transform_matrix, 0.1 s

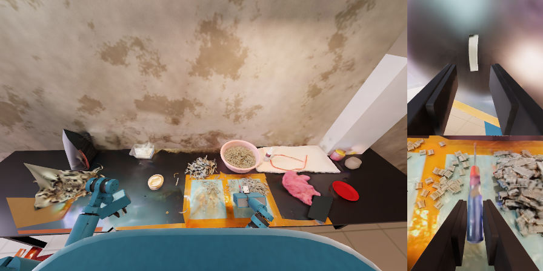R 450 -226 60, 64 2 -76, 5 -100 1, 14. L 358 456 33, 0 0 -100, 58 -82 0, 29. Base. Camera 58 2 857, 76 0 -65, 0 -100 0
right matrix: 0.763 0.045 0.645 0.450 0.039 -0.999 0.025 -0.226 0.645 0.006 -0.764 0.060; gripper: 0.014
left matrix: 0.816 0.577 0.000 0.358 0.577 -0.816 -0.001 0.456 -0.001 0.000 -1.000 0.033; gripper: 0.029
base: 0.000 0.000 0.000

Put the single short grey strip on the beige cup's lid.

right matrix: 0.763 0.044 0.645 0.450 0.038 -0.999 0.024 -0.226 0.645 0.006 -0.764 0.060; gripper: 0.000
left matrix: 0.814 0.581 0.000 0.360 0.581 -0.814 -0.001 0.458 -0.001 0.001 -1.000 0.029; gripper: 0.030
